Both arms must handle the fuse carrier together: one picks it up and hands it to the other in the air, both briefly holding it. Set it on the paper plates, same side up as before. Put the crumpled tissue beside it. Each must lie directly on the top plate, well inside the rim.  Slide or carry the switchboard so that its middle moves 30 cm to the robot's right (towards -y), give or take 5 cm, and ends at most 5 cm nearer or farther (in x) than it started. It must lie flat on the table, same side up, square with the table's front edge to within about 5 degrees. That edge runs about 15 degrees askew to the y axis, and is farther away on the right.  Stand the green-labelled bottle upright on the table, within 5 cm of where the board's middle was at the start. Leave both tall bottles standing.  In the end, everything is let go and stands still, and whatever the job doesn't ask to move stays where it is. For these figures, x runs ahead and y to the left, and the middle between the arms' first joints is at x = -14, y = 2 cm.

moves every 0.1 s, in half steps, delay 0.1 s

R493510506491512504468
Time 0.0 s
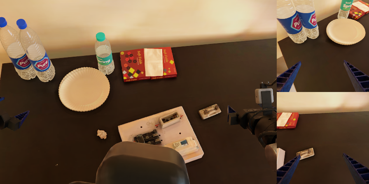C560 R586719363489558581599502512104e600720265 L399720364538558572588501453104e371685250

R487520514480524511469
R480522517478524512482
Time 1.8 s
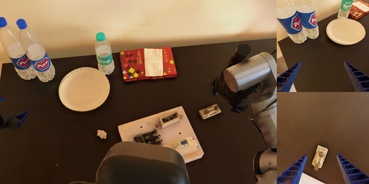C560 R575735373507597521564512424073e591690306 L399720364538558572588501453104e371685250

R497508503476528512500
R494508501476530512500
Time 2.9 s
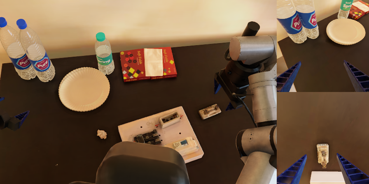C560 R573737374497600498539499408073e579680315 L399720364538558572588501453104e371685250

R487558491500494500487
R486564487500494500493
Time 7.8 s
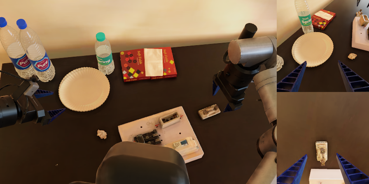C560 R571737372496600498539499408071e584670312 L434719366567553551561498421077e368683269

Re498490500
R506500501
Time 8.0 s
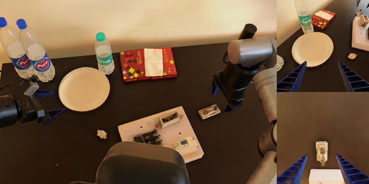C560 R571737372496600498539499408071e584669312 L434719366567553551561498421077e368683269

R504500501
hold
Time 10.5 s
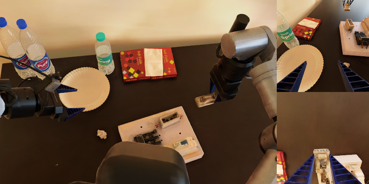C560 R560725371497600499526499404036e581662312 L455718368580549534540498408077e370681285

R427490497500506500490e475480508 L548496505501516498500
R436492499500506498490 L548498505501516496500
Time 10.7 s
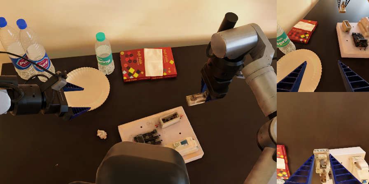C560 R552724371497600499523499403036e579661313 L460718368582549530535498406077e371683290

R432494498500506500490 L548498505501516496500e522546546
R430494499500508500490 L548498505501516498500e526550547
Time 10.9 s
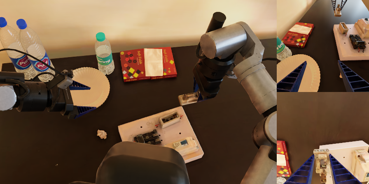C560 R545723371497600498520499402036e576660315 L465718368584548525529498404077e373686295

R430492499500506500490 L549494506501516496500
R430492499500506500490 L549496506501516496500
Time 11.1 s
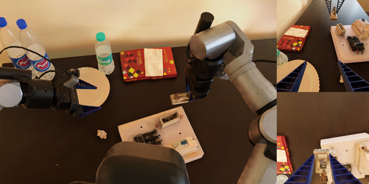C560 R538723371497600498518499402036e573659316 L470718369586546520523498403077e376691300

R430492499502508500490 L548498505501516498500
R430492501502508500490 L548496505501516498500
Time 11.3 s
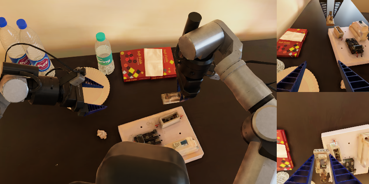C560 R530722371497600499514499401036e569659318 L475717369588546515517499402077e379693305

R432492498500506500490 L548498505501516498500e544538547
R434492500500508500490 L547498505501516498500e546540544
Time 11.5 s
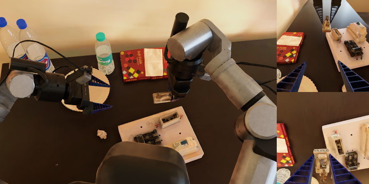C560 R523721370497600499512499401036e564658319 L480718369589545510511499401077e383696309

R461496501e472486503 L530494505501510496500
R467494502500504502490 L522492505501506498500
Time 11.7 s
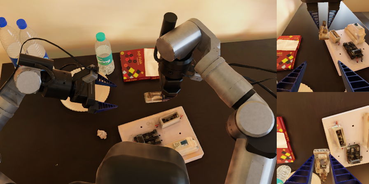C560 R517721370496600499510499401036e561657319 L483717370590544507507500400077e387699312

R470492503 L525494500500506500500
R463492499500504500490 L525492500
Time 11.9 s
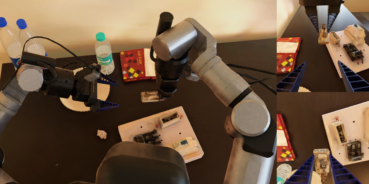C560 R514720370496600499508499400036e558656320 L486716370590544505505500400077e388699314

R475494500 L516496500500504498500e520516514
R484490500500502500490 L513494501e519518512
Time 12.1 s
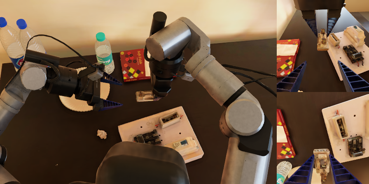C560 R511719370496600499507499400036e556656320 L488716370590544503504500400077e390700316

R488486501500504500490 L511490501
R488484501 L509490502
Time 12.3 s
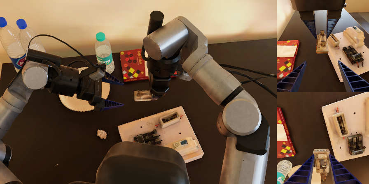C560 R510718370497600499506499400036e554655320 L488715370590543503504500400077e391701316

R489486499 L506492501
R491490498500502500490 L506494501
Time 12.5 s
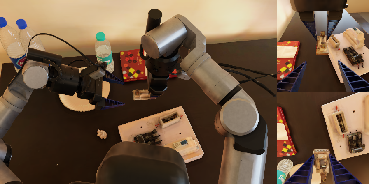C560 R509717370497600499505499400036e553655320 L489714370590543503504500400077e392701317

R492490500 L506496499
R492490500 L506496499
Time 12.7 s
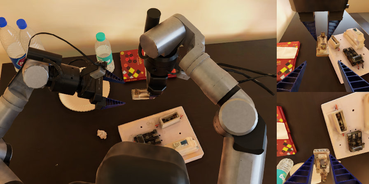C560 R509716370497600499504499400036e552654320 L489714370590543503504500400077e392701317

R494490499500502500490 L508496498e512510505
R494492499 L506496499e512512505
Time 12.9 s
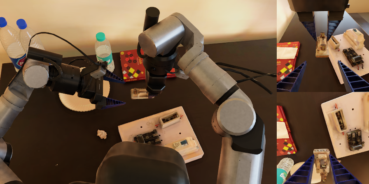C560 R508715370497600499504499400036e551654320 L490714370590543503504500400077e392702317

R496496499 L504496499
hold
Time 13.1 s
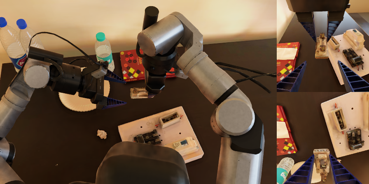C560 R508715370497600499503499400036e551654320 L490713370590543503504500400077e393702318

hold
hold
L518504500500500500473
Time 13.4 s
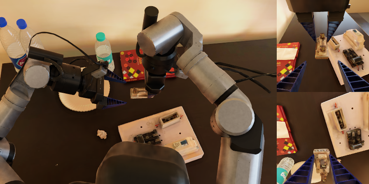C560 R508715370497600499503499400036e551654320 L490713370590543503504500400077e393703318

L537506501500500500473
L539504499500502500486
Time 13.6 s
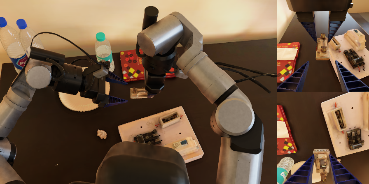C560 R508715370497600499503499400036e551654320 L493714371590543504504500400052e395703319

L529502499
L515502501500500500460
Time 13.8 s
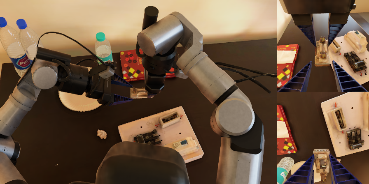C560 R508715370497600499503499400036e551654320 L496714370590543503503500400051e396703320

L506500499500500500460
L502500500500500500464
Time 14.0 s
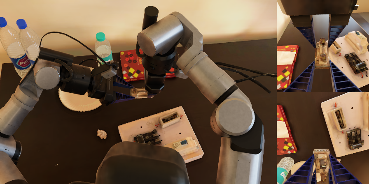C560 R508715370497600499503499400036e551654320 L497714370590543503503500400036e397703320

L502500500500500500464
L502500500500500500464
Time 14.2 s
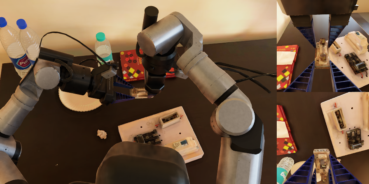C560 R508715370497600499503499400036e551654320 L497714370590543503504500400036e397703320

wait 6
R498500500500500502520
R498500500500500502520
